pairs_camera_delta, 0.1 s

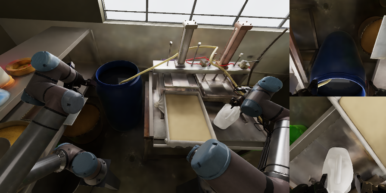R 622 87 790, 19 47 86, -74 -51 44, 55. L -351 -63 721, 4 20 98, -100 -5 6, 88. Camera 934, 2 -67 -74

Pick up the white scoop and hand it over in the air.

R: position x=+4 y=+3 z=+4 rotation rx=-0.4 ry=+1.0 rz=+1.2
